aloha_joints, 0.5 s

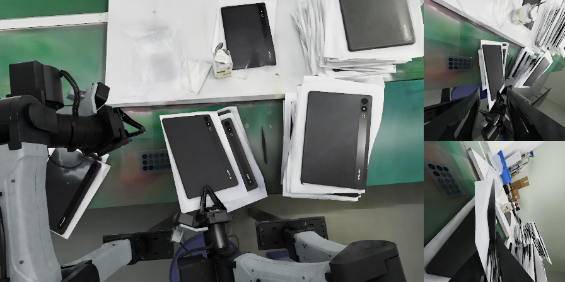R joints 94 84 38 -32 74 13, 144 14 126, 96 13 -26, 29 -40 87, 7. L joints 5 89 96 -92 33 -12, 280 163 252, 12 -54 -83, 24 -80 56, 46. Camera 145 1 766, 20 -2 -98, -8 -100 0
[0.091, 1.562, 1.677, -1.602, 0.582, -0.211, 0.46, 1.648, 1.468, 0.669, -0.555, 1.299, 0.228, 0.07]

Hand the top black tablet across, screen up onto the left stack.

[0.091, 1.562, 1.677, -1.602, 0.582, -0.211, 0.46, 1.552, 1.498, 0.833, -0.213, 1.311, 0.170, 0.00]
